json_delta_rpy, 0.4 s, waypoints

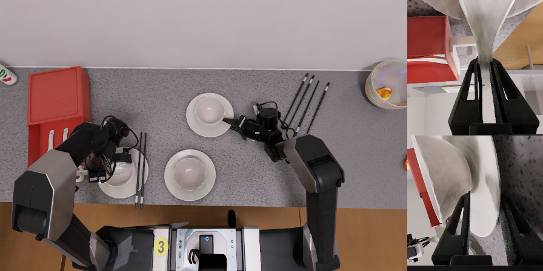R 443 -82 24, 44 76 -48, -23 -42 -88, 27. L 246 361 109, -19 51 -84, -97 -24 7, 14. Camera 151 11 843, 28 0 -96, 1 -100 1

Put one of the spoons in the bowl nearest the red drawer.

{"right": {"position": {"x": 0.0, "y": 0.3, "z": 0.0}}, "left": {"position": {"x": -1.0, "y": -1.1, "z": -26.9}, "rotation": {"roll": 0.6, "pitch": 0.5, "yaw": -0.2}, "grip": 0.00}}
